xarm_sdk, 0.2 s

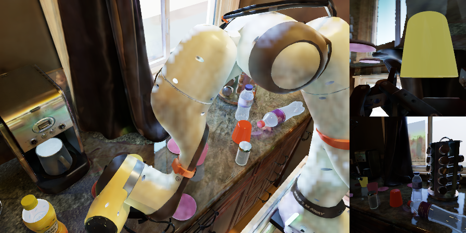R 470 311 81, 63 -60 -50, 69 73 0, 88. Camera -7 548 749, 55 -50 -66, -67 -74 0
arm.set_servo_cartesian([469.8, 310.6, 80.8, 179.7, 60.1, 136.3])
arm.set_gripper_position(850)

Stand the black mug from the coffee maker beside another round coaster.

arm.set_servo_cartesian([460.6, 317.2, 87.6, 180.7, 60.0, 137.1])
